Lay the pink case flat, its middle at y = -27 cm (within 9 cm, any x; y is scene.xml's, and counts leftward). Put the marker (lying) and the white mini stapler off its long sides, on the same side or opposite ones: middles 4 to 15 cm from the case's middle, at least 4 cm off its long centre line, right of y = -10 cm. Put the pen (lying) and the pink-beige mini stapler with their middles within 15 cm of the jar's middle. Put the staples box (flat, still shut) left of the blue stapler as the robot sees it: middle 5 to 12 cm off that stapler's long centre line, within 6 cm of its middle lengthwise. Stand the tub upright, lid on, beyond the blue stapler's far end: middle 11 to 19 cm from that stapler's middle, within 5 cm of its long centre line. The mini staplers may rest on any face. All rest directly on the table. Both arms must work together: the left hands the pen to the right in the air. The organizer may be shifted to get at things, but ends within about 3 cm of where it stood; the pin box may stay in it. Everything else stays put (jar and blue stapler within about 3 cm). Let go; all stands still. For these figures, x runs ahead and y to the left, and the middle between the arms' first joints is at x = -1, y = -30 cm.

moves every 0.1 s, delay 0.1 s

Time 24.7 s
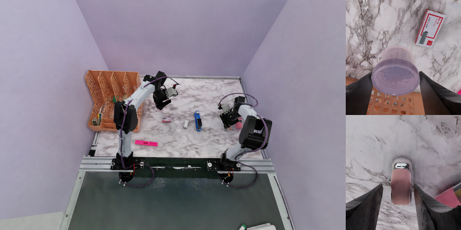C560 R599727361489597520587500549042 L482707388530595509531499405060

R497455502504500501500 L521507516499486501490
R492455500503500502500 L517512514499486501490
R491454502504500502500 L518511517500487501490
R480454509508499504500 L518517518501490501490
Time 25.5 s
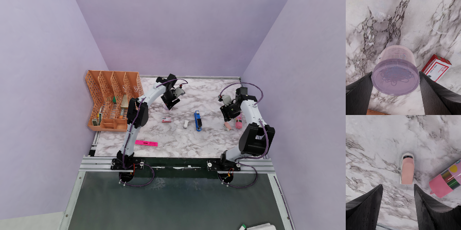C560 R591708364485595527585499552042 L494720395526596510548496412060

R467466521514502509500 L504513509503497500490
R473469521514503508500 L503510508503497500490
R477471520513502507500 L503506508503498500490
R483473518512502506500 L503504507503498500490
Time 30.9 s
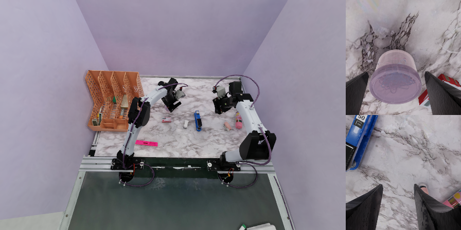C560 R575696373474585546586498552042 L495729397525596512550497414077

L501498505
L501498505
L501498505
L501489505
L501480504
L500465504
L499453502
L497452499
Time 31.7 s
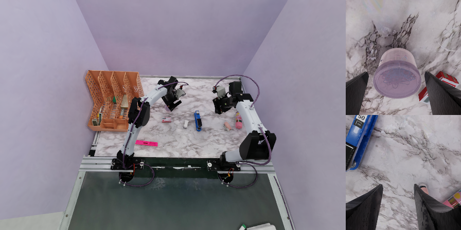C560 R575696373474585546586498552042 L496724398526596513550498414077

L490458486499502501500
L483465473497505503500
L483474472497505503500
R495500502 L480473467500507501500
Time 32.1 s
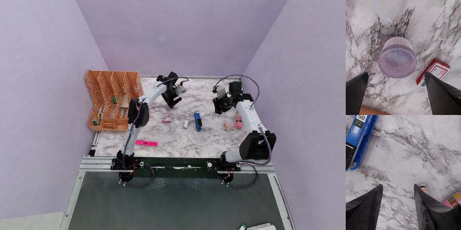C560 R575696373474585546586498552042 L493716395524596510549497413077

R489501503 L480473464503510499500
R484501504 L478478459504512499500
R489502504 L488478476506510497500
R483503507500501500508 L491481480507510496495
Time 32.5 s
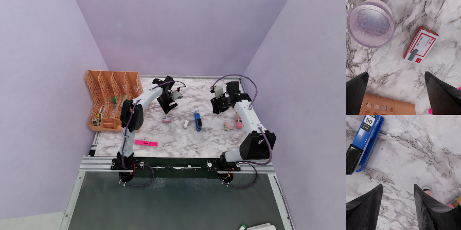C560 R571696373472585545585499553042 L486714383522597505543495410077

R476505510500501500508 L491485478507511496495
R466506513500501500506 L485490466505513497500
R474507512 L490486475505511497500
R475508513499503499506 L491483477506512496500
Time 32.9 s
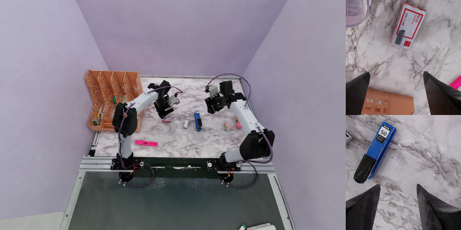C560 R562696375470584545583499556049 L480714374522597504536496407072

R474507514499503499506 L491486476506512496500
R466507516499503499505 L484492464504513497500
R473507513 L489490472504511497500
R474508513499503499506 L490488474505511497495
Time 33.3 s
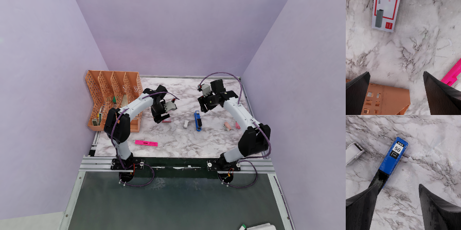C560 R552697378470584545582500557055 L475713364523597503527496404072

R474508514500503499506 L489490473505512497495
R466508516 L484495463503514498500
R472508513 L488493472502511498500
R472509512500502499506 L489492472503511498500
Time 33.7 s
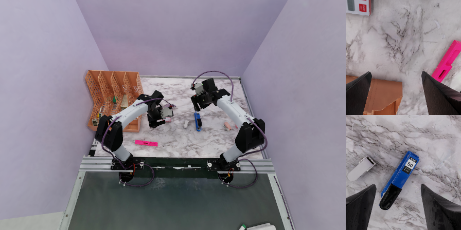C560 R542698381469584545582500557061 L470713355524597503518498402068

R473508514500503498506 L487494469502512498500
R466508517500502498505 L481498458500513500500
R473508513 L486495468501511499500
R472510512499502498506 L486495467500511499495
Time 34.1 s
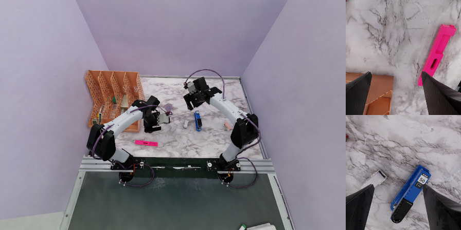C560 R531698384468584545581500558066 L465713346525597502508500400068

R473510512499502498506 L484498464499512500495
R466509515 L479501455498513501500
R461513513499501498507 L483506458499512501500
R459515511498501497506 L488511464499511500500
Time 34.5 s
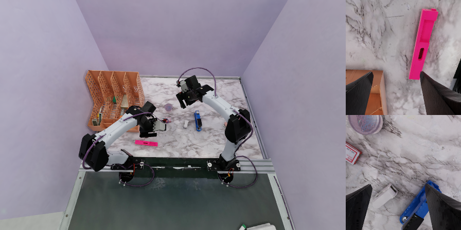C560 R520698388466583545580500559073 L460713337526597502499502400063

R463515511498502497500 L492517472498509501500
R464515512498502497506 L497518482498506500500
R466516511498502496506 L503515492499504499500
R468517510498502496505 L507512499501502498500
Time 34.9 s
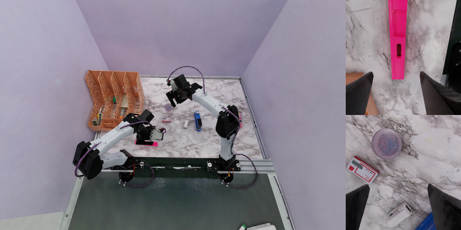C560 R505699392464582545579501561081 L457718328523597497491499400063

R481516506498502495500 L507507502502502498500
R490522504497502495500 L505504501
R496525505497503495500 L503501501
R495526507498503495500
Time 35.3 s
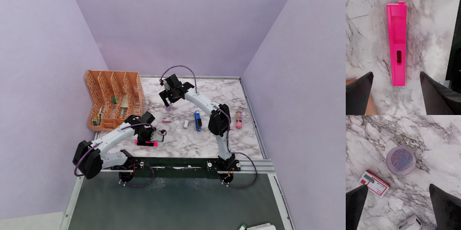C560 R496701394464582544578501562084 L458721329525597498489501401063

R495526508498503495500
R494524507499502496500
R496521506499502497500
R499519505500502497500
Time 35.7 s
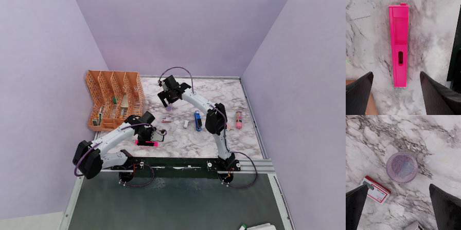C560 R494706395465583543579501561084 L458721329525597499489501401063

R500518507500502497500
R500519507500502497500
R500523507500501497500
R501521506500501497500
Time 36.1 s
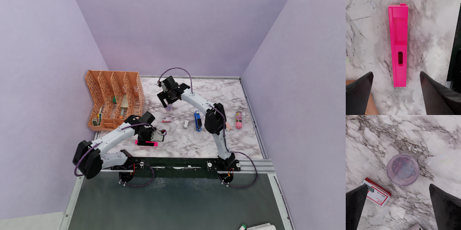C560 R493708396465583543579501561084 L458721329525597499489501401063

R501517505500501497500
R503516504500501497500
R504517503499501496500
R504517503499501496500
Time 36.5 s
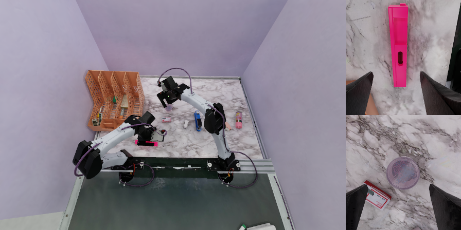C560 R492708396465583544579501561084 L458721329525597499489501401063

R504518502499501496500
R504517502499501496500
R504517502499501496500
R504518502499501496500
R504518502499501496500
R504518502499501496500
R505518502499501496500
R505518502499501496500
R505517501499501496500
R505516501499501496500
R505516501498501496500
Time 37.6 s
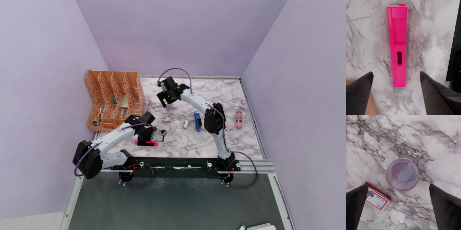C560 R492708397465582545579501561084 L458721328525597498489501401063

R505516500498501496500
R505516500498501496500
R505514500498501496500
R505513500499501497500
R505513500499501497500
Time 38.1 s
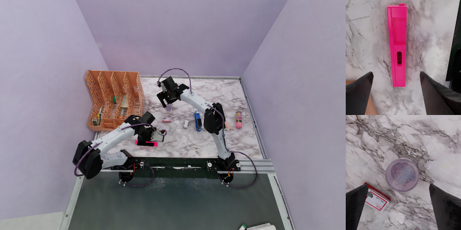C560 R492709397465582545579501561084 L458721328525597498489501401063

R505513500499501497500
R505513500499501497500
R505513499498501496500
R505512499498501497500
R504510500499501497500
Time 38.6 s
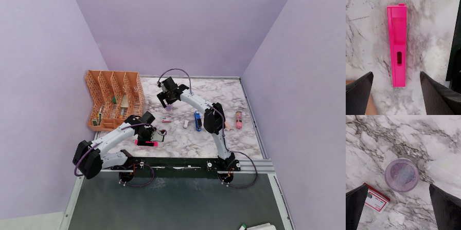C560 R492710397466583545579500561084 L458721328525597498489501401063

R504509500499501497500
R504509500499501497500
R504509500499501497500
R504509499
R503509499
R503509499
R503509499
R503509499
R503509499
R503509499
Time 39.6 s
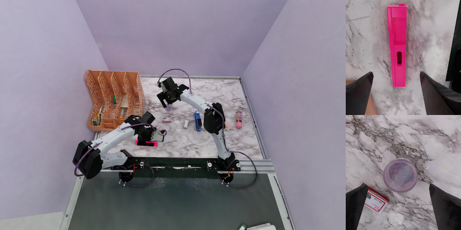C560 R493710397467583545580499560084 L458721328525597498489501401063

R502507498
R502504498
R502502498
R502502498
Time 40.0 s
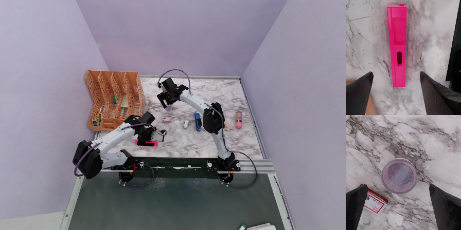C560 R493712397468583545580499560084 L458721328525597498489501401063

R501509498 L503505500
R501517499 L505510499
R500525500 L507517499
R498527502 L508520501
R497524504 L509518504
R496520504 L508515507503499498500
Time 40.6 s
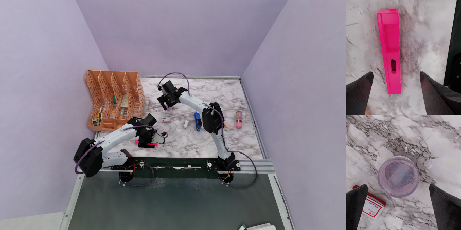C560 R494719396470585543580498560084 L459726326523597495488498401063

R496515505 L507512508503499497500
R495511505502500503500 L505510508503499497500
R496509505 L504508507503499498500
R496509504 L504507507503500498500
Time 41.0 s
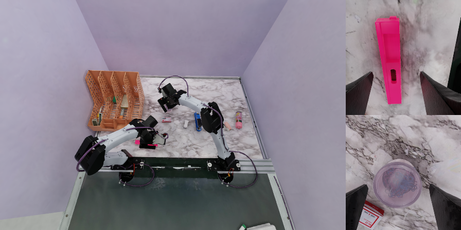C560 R493725397469585543580498560084 L460730326524597495488498401063

R497508503 L504506506502500498500
R498509503 L503507506
R498509502 L503508505
R498507502 L503506504
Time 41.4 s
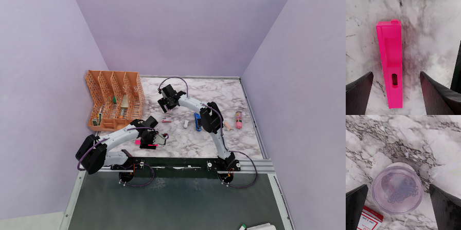C560 R493727397469584544580498560084 L460731327524597495488498401063

R499505502 L503504504
R499503501 L504501505503500498500
R499501501 L503501505502500498500
L502501504
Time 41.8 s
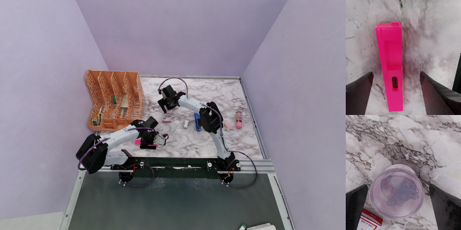C560 R493728397469584544580499560084 L461732327524597496488499401063

L502501504
L502501503
L502501503
L502501503
L502501503
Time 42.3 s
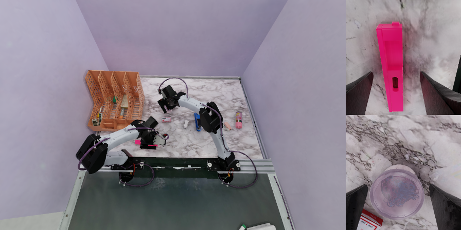C560 R493728397468584544580499560084 L461733327524597496488499401063

L502501503
L502500503
L502500503
L501500502
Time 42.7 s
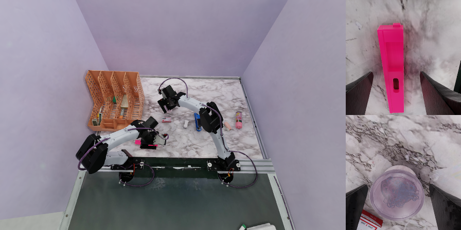C560 R493728397468584544580499560084 L461733327525597496488499401063

hold
hold
hold
R500500500500499500493 L500500501501500500493
R500500500500499500493 L500500501501500500493
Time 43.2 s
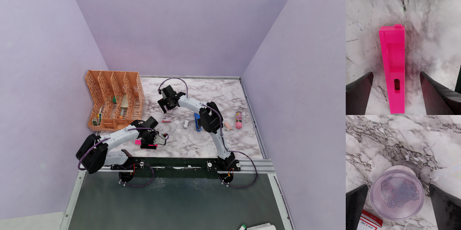C560 R493728397468584544580499560083 L461733327525597497488500401062

R500500500500500500486 L500499501501500500486
R500500500500500499486 L500499501501500500486
R500500500500500499486 L500499501501500500486
R500500500500500499486 L500499501501500500486
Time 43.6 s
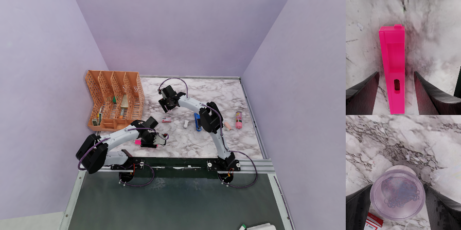C560 R492728397468584544580499560066 L461733327525597497488500401045

R501500500500500499486 L500499501501500500486
R501500501500500500486 L500499501501500500486
R501500501500500500486 L500499501501500500486
R501500501500500500493 L500499501500500500486
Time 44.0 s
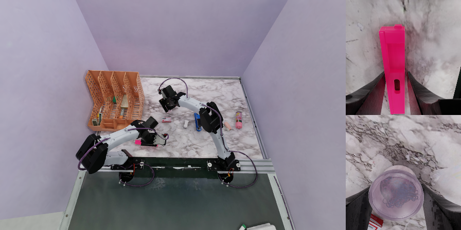C560 R492728397468584544580499560060 L461733327525597497488500401027

R500500500500500499493 L499499501500500500486
R500500500500500499493 L499499501500500500493
L500499501500500500493
L500499501500500500493
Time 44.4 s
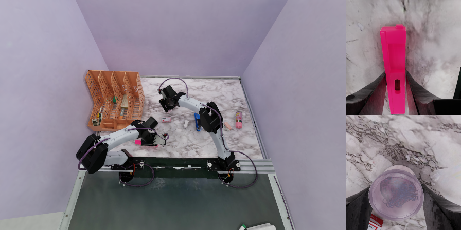C560 R492728397468584544580499560060 L461733327526597497488500401025

hold
L500492501
L500484501
R500492500 L505477503500495500490
R500484500 L512469506501490500490
R508471501500501500490 L520474510501483500490
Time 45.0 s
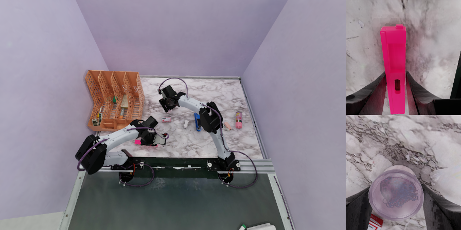C560 R493728397468584544580499560060 L462730328526597497490500401025

R515459504501503501490 L523483510500478501490
R514460504502503502490 L516492508499480502490
R525459508503505503490 L516496509499479502490
R535456513505507504490 L519494513501479500490
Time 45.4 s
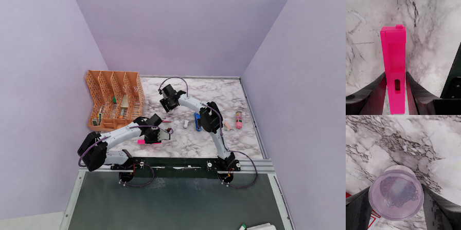C560 R496728396472587540580499559060 L467726328525597499505498400025

R542455515506509505490 L524492516503479499490
R548461513506510504490 L526492518503479499490
R547470512505510504490 L525492518504479499490
R545477511505509504490 L525492518504478499490
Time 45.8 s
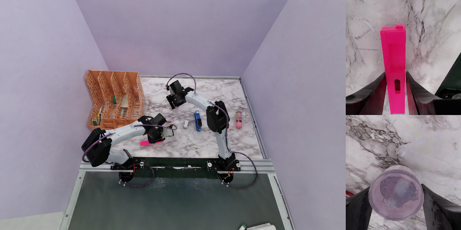C560 R508721399476587543586499552060 L472726330524597502522497403025

R531479510506507504490 L520492516504483498490
R531477511506507504490 L520492516504483498490
R532474513507507504490 L521492516504482498490
R539474513508508504490 L525492517503481499490
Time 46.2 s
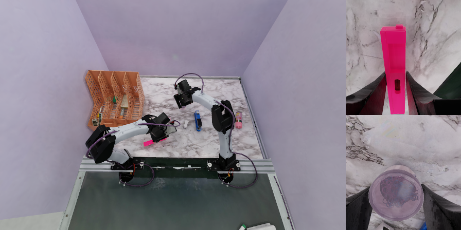C560 R521722400481588543590498544060 L477726332523597507539497408025

R532474512508506504490 L521493515504484499490
R534477513508506504490 L522493516504483499490
R533480513508506504490 L523494516504482499490
R537484512507506503490 L526494517504481499490
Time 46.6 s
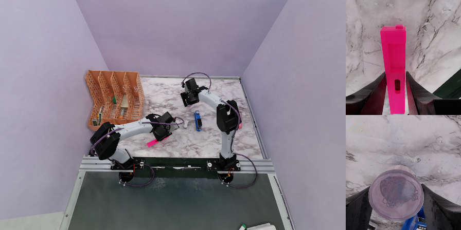C560 R532722402484588546593499536060 L482726333521597510550497414025

R536491512507505503490 L528499518504481499490
R529495512508504503490 L527502518504482499490
R519497510508501503490 L526503518504484498490
R511495509508499502490 L523502517504487498490
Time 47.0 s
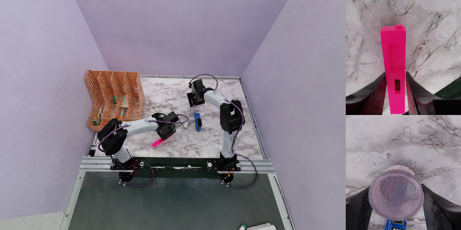C560 R544727403488588546596499527060 L489728335518598512564497423025

R506492510509499503490 L520503516505490498490
R504492510509499502490 L517503514505493498490
R504494508507499502490 L515504513505495498490
R505495506506498501490 L514503512505496498490
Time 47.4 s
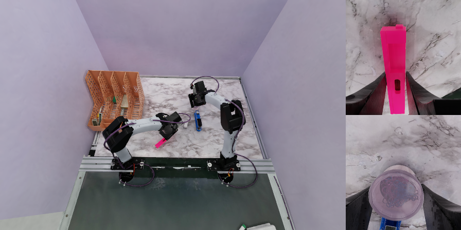C560 R545728405487587548596499527060 L491730336518598513569497428025

R506498504505499501490 L513504512505497498490
R506498503504499501490 L511502511505497499490
R506501501503499500490 L509503510504498499490
R506504499 L507505509504498500490
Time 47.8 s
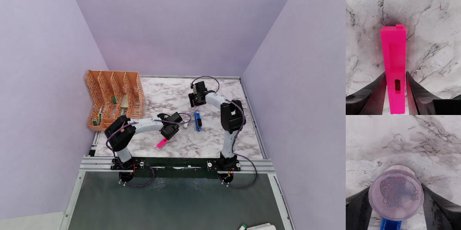C560 R545728406486585551596500527060 L493732337519597514570497429025

R506504499 L506504508504498500490
R506504498 L505503508504498500490
R507504497 L504502507503499501490
R507504496 L502502506503499501490
